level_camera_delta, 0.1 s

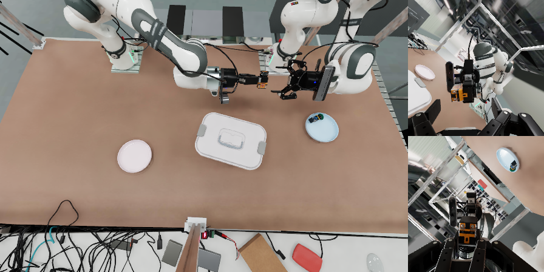R 239 557 434, 100 0 -3, 3 70 71, 31. L 281 559 433, -100 1 5, 3 -70 71, 89. Camera 933, 0 95 33, 100 0 0

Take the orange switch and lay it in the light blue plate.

R500500500500500500469 L477497499501498502500
